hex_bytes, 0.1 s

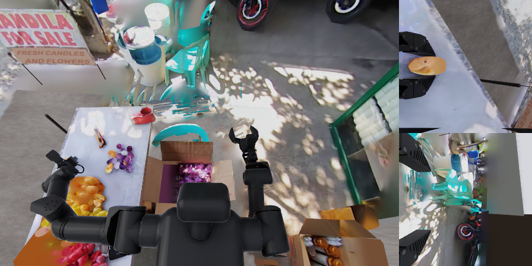R 246 1025 626, -13 24 96, 99 1 13, 108. L -801 1172 449, -50 79 36, 61 3 79, 39. Camera 1198, 0 87 49, 100 0 0

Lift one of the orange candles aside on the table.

8008008008008008000008047FC7FD800800800C07
